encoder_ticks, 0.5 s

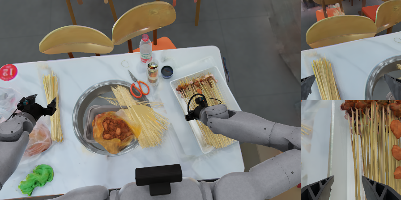R joints -4 -19 -32 -121 107 19 -34, 379 -200 112, 45 18 -88, 26 -96 -6, 32. L joints 76 11 -44 -100 -88 1 -10, 457 430 233, 79 -20 -58, -25 -97 -2, 82. Camera 9 17 1285, 35 -2 -94, -10 -100 -1
1999,1834,1684,673,3267,2266,1661,32,2917,2174,1548,907,1044,2063,1937,82

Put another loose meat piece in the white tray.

1930,1678,1762,654,3379,2193,1507,33,2917,2174,1548,907,1044,2063,1937,83
